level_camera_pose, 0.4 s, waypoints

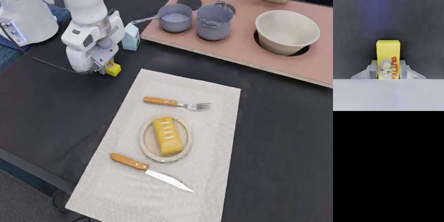R -198 465 511, 0 100 0, 48 0 88, 34. Camera 481, -2 81 58, 100 2 0
R451616378500600500548500588034

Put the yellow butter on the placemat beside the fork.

R451614378500600500548500588014
